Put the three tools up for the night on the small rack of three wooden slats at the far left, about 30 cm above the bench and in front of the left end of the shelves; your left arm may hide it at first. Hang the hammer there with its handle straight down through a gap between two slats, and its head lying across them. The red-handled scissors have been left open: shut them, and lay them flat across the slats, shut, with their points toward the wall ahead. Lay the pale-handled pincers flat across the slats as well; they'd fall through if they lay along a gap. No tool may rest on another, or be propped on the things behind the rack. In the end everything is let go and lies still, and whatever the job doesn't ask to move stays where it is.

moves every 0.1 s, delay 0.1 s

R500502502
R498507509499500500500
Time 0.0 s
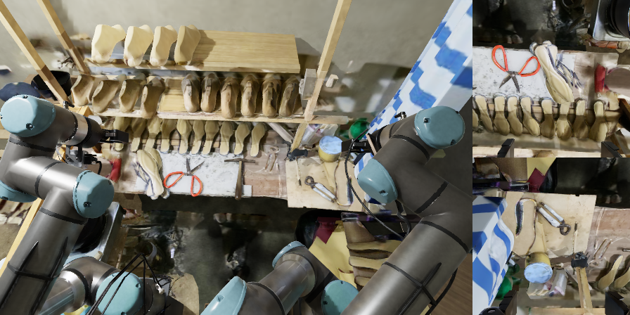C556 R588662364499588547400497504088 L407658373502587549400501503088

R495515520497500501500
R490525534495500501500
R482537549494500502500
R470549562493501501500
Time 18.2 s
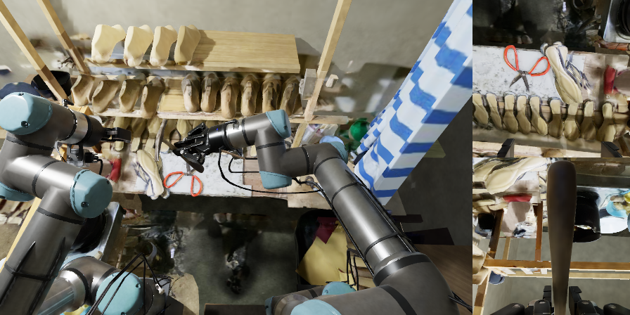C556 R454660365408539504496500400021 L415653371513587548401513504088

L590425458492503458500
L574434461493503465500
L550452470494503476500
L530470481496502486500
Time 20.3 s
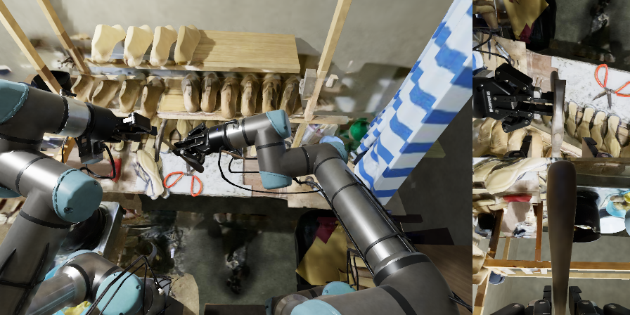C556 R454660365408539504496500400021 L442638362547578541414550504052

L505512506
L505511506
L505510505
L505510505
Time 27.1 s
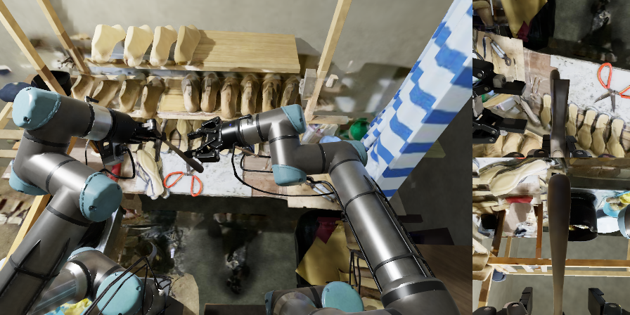C556 R463655365408539504496500400060 L447648367547579540413550503018

R507495499
R506495499
R506496500
R505496500
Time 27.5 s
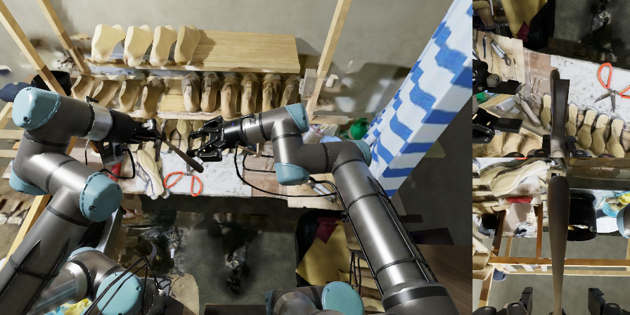C556 R465654365408539504496500400060 L447648367547579540413550503018

R505497500
R504497500
R504497500
R504497500
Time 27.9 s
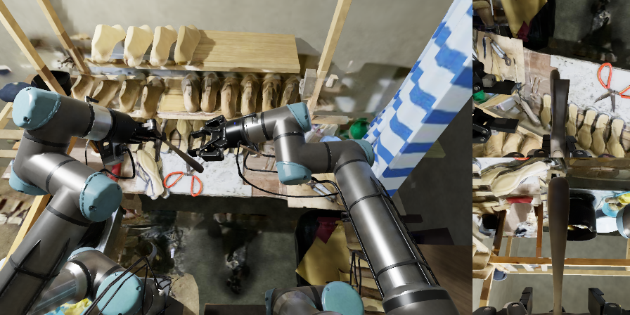C556 R466654365408539504496500400060 L447648367547579540413550503018

R504497499
R504497499
R504497499
R504496500
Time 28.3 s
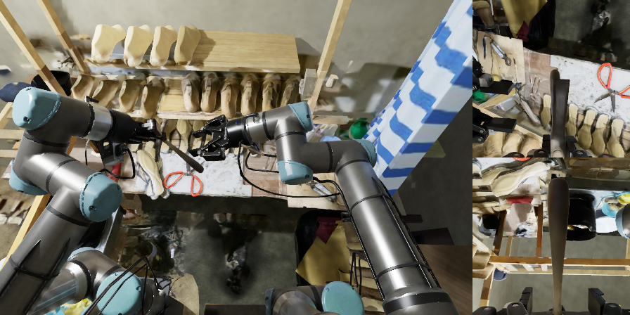C556 R467653365408539504496500400060 L447648367547579540413550503018

R504496500
R504496500
R503497500
R502498500
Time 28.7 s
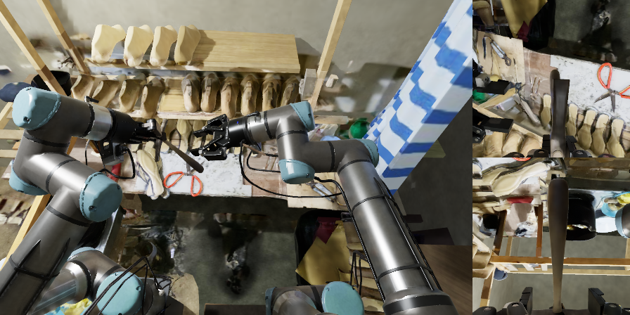C556 R468653365408539504496500400060 L447648367547579540413550503018

hold
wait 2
L498498503
L491494510501500502490
L480486521502499505490
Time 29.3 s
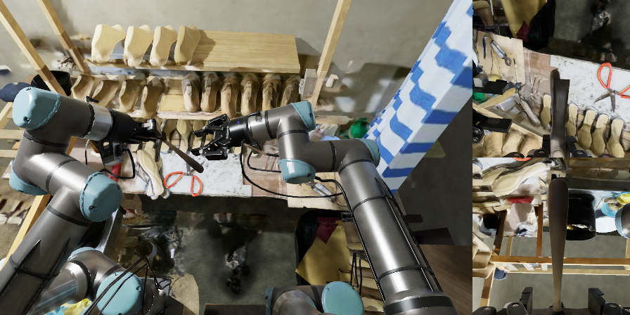C556 R468652365408539504496500400060 L447648368547579540413550503018

L466478535504499508490
L449470548505499511490
L430464560505499514490
L410461569505499516490
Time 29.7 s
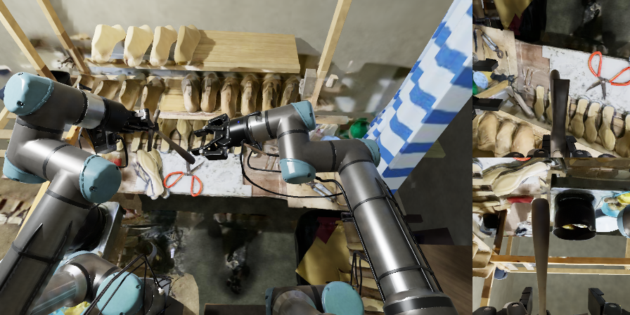C556 R468652365408539504496500400060 L440643375542580543411545504018

L390460573505499518490
L410470557503499514490
L394472555502500515490
L378474551501500516490
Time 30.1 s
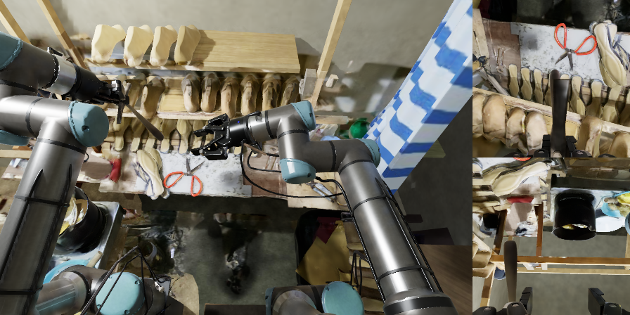C556 R468652365408539504496500400060 L415634393529584547405530505018

L400480539501500512490
L380482536500500514490
L363486529499501514490
L388490521499501511490
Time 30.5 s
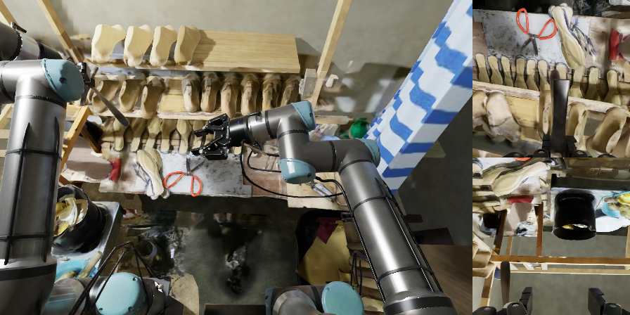C556 R468652365408539504496500400060 L391629403520586547402520505018

L372493513498501511490
L363496504497501511490
L390498500498501509490
L382501492497501509490
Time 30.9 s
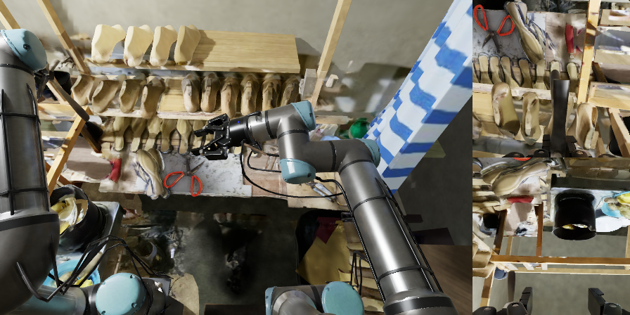C556 R468652365408539504496500400060 L356627407511588545401509505018

L384503485497501508490
L385505479497501508490
L396506477497501507490
L420506479498501505490
